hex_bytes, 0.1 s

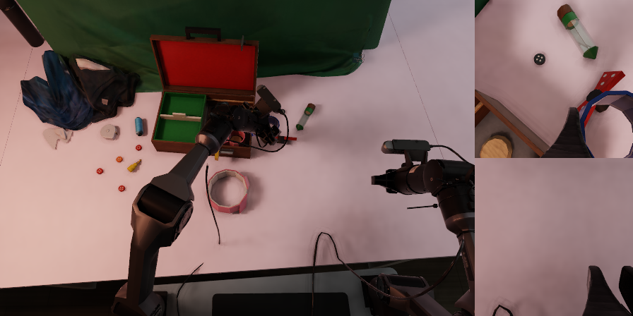R 364 735 269, 1 95 31, 100 0 -5, 20. L 79 783 464, 52 77 36, 55 2 -84, 54. Camera 903, -2 91 42, 100 2 0

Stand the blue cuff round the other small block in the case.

800800800800800800CD37F17487CF8067FC7F1874
